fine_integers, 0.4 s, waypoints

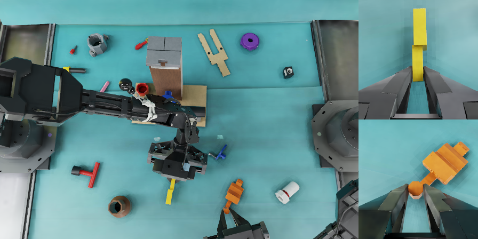R -208 -113 30, 75 15 -65, 25 -97 7, 13. L -121 29 27, -64 18 -74, 20 98 6, 9. Camera -158 -3 784, 26 2 -96, 0 -100 -2
-20772,-11274,3044,-27852,-4005,-13004,1316,-12125,2895,2696,-2190,-24049,-1678,904

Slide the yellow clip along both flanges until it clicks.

-20779,-11269,3047,-27852,-4007,-13004,0,-10343,4832,6884,2537,-28268,-3343,0
